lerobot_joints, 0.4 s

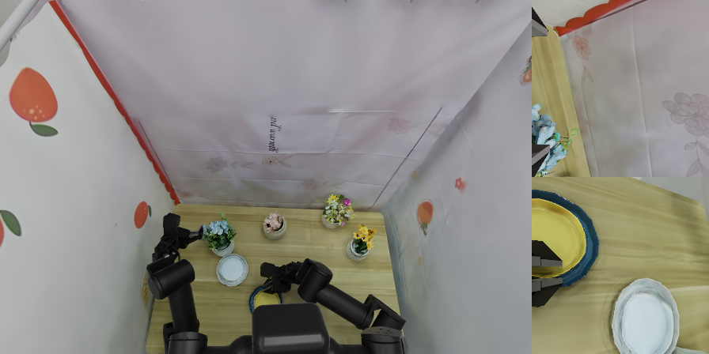R joints -16 -27 55 -116 9 57 57, 249 31 45, -17 57 -80, 98 0 -21, 14. L joints -3 10 15 -134 -29 71 -58, 465 331 247, 80 -21 -56, -27 -96 -1, 107. Camera 59 47 1329, 49 -1 -87, -1 -100 1
{"right_j1.pos": -15.8, "right_j2.pos": -27.3, "right_j3.pos": 55.3, "right_j4.pos": -115.7, "right_j5.pos": 8.6, "right_j6.pos": 57.4, "right_j7.pos": 56.5, "right_grip.pos": 13, "left_j1.pos": -2.6, "left_j2.pos": 9.7, "left_j3.pos": 15.3, "left_j4.pos": -134.0, "left_j5.pos": -29.4, "left_j6.pos": 70.9, "left_j7.pos": -58.4, "left_grip.pos": 100}

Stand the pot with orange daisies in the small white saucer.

{"right_j1.pos": -3.1, "right_j2.pos": -32.7, "right_j3.pos": 39.4, "right_j4.pos": -120.9, "right_j5.pos": 2.5, "right_j6.pos": 51.6, "right_j7.pos": 49.4, "right_grip.pos": 27, "left_j1.pos": -2.6, "left_j2.pos": 9.7, "left_j3.pos": 15.3, "left_j4.pos": -134.0, "left_j5.pos": -29.4, "left_j6.pos": 70.9, "left_j7.pos": -58.4, "left_grip.pos": 100}
